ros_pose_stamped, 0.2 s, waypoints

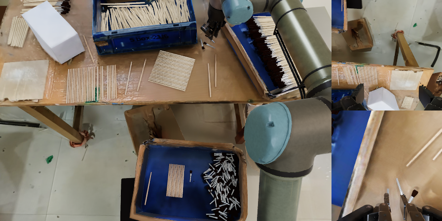R 798 -223 419, 2 -3 -100, -53 85 -4, 21. L 375 435 676, 49 0 -87, 0 100 1, 88. Camera 181 35 1177, 38 -4 -92, -11 -99 0
right_pose: {position: {x: 0.7983, y: -0.2228, z: 0.4195}, orientation: {x: -0.274, y: 0.961, z: -0.017, w: 0.007}}
right_gripper: {position: 0.0210}
left_pose: {position: {x: 0.3747, y: 0.4345, z: 0.6765}, orientation: {x: 0.001, y: 0.968, z: 0.002, w: 0.251}}
left_gripper: {position: 0.0876}

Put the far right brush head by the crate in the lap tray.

right_pose: {position: {x: 0.8123, y: -0.2284, z: 0.4040}, orientation: {x: -0.274, y: 0.962, z: -0.017, w: 0.006}}
